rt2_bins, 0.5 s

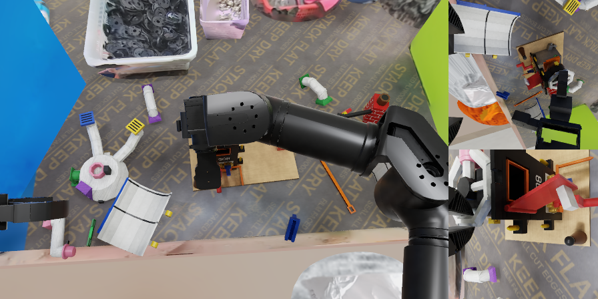R 546 54 166, 50 5 -86, -11 99 0, 13. L 308 277 290, 25 -75 -61, -27 -66 70, 94. Camera 146 3 873, 42 0 -91, 0 -100 0

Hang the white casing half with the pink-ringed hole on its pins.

0 127 128 128 128 128 129 178 128 128 128 128 128 128 0
